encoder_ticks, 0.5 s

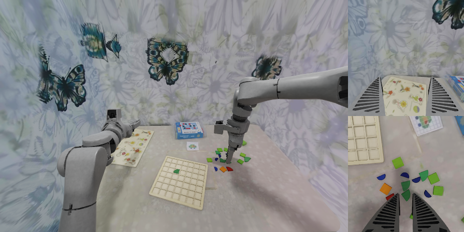R joints 27 -45 -114 -91 42 -59 49, 389 -252 29, 0 0 -100, 93 -37 0, 32. L joints 75 -2 -1 -141 1 66 4, 481 266 192, 93 9 -34, 10 -100 0, 119. Base. Camera -120 24 581, 86 0 -51, 0 -100 -1
2355,1540,745,1014,2525,1371,2605,32,2902,2024,2032,440,2061,2802,2088,119,0,0,2048

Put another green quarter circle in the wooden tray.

2347,1545,745,1022,2524,1371,2601,33,2902,2024,2032,440,2061,2802,2088,119,0,0,2048
